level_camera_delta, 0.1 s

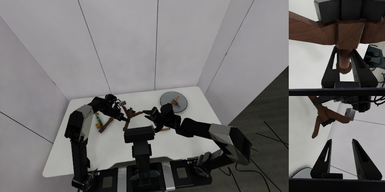R -14 583 376, -77 38 51, -32 -93 21, 40. L -137 715 413, 74 67 -9, 51 -63 -59, 22. Camera 809, -3 75 66, 100 3 0

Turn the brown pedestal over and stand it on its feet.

R471506490518497502501 L497479479490498502479
